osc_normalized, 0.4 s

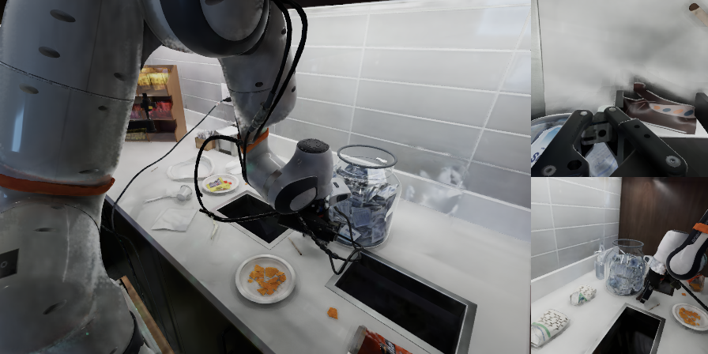R 555 -21 9, 26 6 -96, -23 97 0, 68. Camera 26 -349 550, 61 63 -48, 72 -70 -1

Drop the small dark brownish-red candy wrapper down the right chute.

[-0.071, -0.033, 0.179, 0.000, 0.000, 0.000, -0.51]
